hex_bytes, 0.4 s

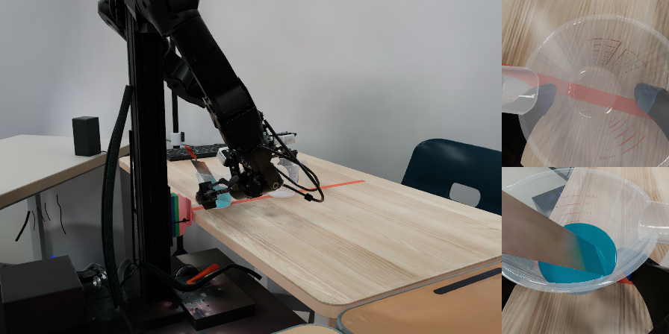R -89 361 1196, -59 38 71, 77 0 64, 91. L 82 359 1278, 43 78 -45, -72 0 -70, 91. Camera 387, 0 24 97, 100 0 0

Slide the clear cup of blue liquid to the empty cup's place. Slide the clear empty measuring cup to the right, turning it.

7F87E56587F57BD8140007C98016627FF7EA80D001
